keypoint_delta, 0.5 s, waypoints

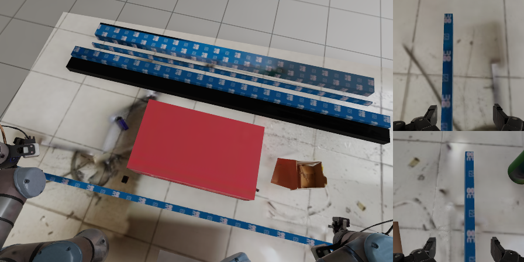R 443 761 -113, 21 98 -6, -22 -1 -98, 77. L -641 775 150, -22 97 5, 23 0 97, 78. Camera 938, 0 94 33, 100 0 0

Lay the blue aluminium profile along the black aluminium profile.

R491535480500499495502499503 L484519465500500497502500505
